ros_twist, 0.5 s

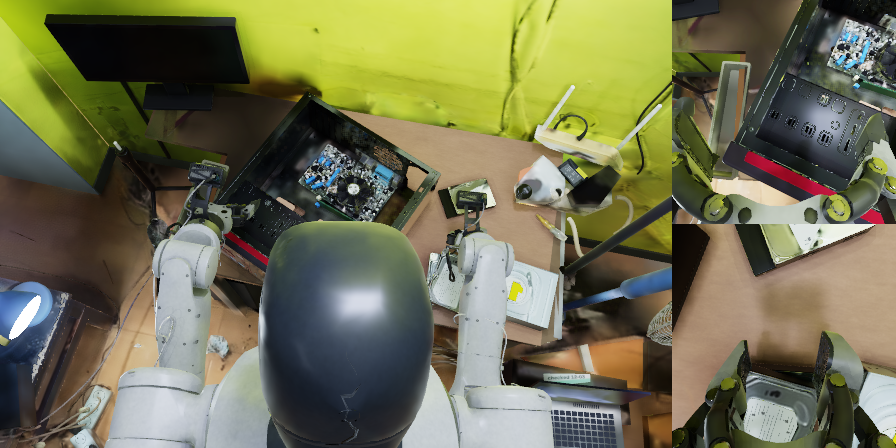R 453 -301 71, 50 -3 -87, -6 -100 0, 56. L 457 251 268, 80 -11 -59, -15 -99 -2, 121. Camera 6 -10 1352, 34 2 -94, 4 -100 -1

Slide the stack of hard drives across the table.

right_twist: {linear: {x: -0.028, y: 0.008, z: -0.096}, angular: {x: 0.00, y: 0.01, z: 0.00}}
right_gripper: {position: 0.056}
left_twist: {linear: {x: 0.000, y: 0.000, z: 0.000}, angular: {x: 0.00, y: 0.00, z: 0.00}}
left_gripper: {position: 0.121}
